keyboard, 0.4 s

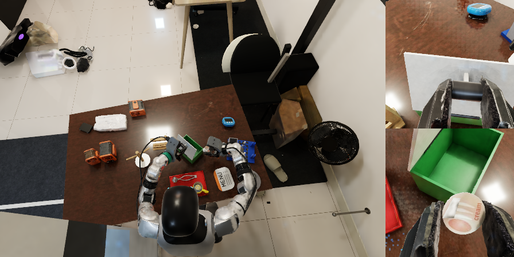R 63 1021 399, -79 57 23, 29 3 96, 34. L -62 982 402, 62 41 67, 73 0 -68, 28. Camera 1135, -1 89 46, 100 1 0

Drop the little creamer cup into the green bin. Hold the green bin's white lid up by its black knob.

R> a37 f17 w14 i3 j5 x7 L> x6
